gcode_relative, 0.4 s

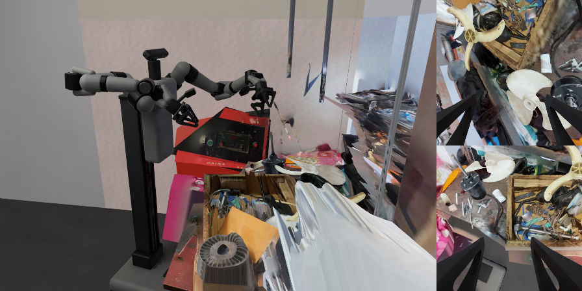R 296 -215 377, 73 30 -61, 38 -92 0, 58. L 529 28 395, 32 -59 -74, -55 52 -65, 89. Camera 831 -1383 745, -33 88 -34, 94 35 0

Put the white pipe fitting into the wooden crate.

T1 G91 G1 X0.0 Y0.0 Z0.0 A0.0 B0.0 C0.0 S59.3
T2 G91 G1 X-18.5 Y-54.5 Z-53.9 A11.1 B3.2 C-0.7 S89.3
